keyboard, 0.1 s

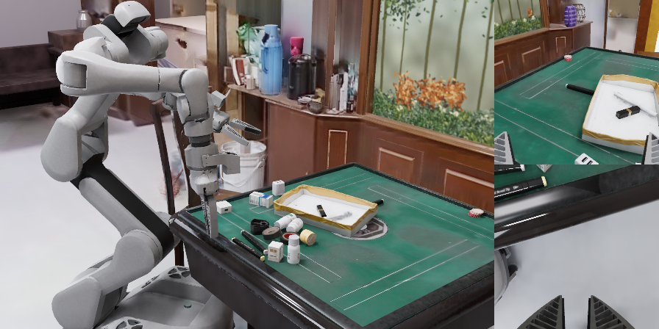R -93 705 1415, 10 99 -8, 32 -11 -94, 22. L 18 642 2046, 87 37 -32, -35 2 -94, 119. Camera 847, 0 34 94, 100 0 0

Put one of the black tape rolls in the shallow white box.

R> a2 s2 z2 L> x1
